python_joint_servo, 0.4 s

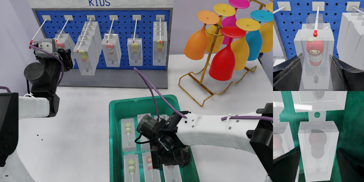R joints 54 98 57 -44 12 48, 170 -82 26, 23 -6 -97, 11 -99 9, 62. L joints 3 103 48 68 3 -1, 512 310 243, 97 -3 24, -3 -100 1, 48. Camera -122 -4 751, 65 5 -76, 2 -100 -4
right.servo_j([0.949, 1.717, 0.999, -0.774, 0.213, 0.834])
right.gripper.move(0.062)
left.servo_j([0.047, 1.792, 0.845, 1.190, 0.057, -0.020])
left.gripper.move(0.048)

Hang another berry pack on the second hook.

right.gripper.move(0.035)
left.servo_j([0.047, 1.792, 0.845, 1.187, 0.056, -0.020])
left.gripper.move(0.069)
